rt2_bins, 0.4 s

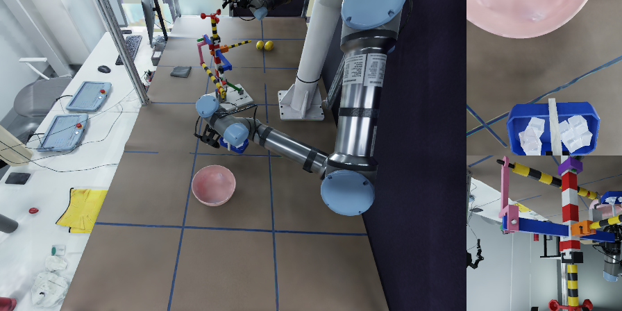R 446 -220 479, 47 86 -22, -88 48 1, 44. L 418 436 209, -19 -36 -92, 88 -47 0, 11. Camera 360 1117 1016, 3 -58 -82, -100 -4 -2

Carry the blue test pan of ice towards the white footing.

0 128 128 128 128 128 128 126 128 128 128 128 128 128 255
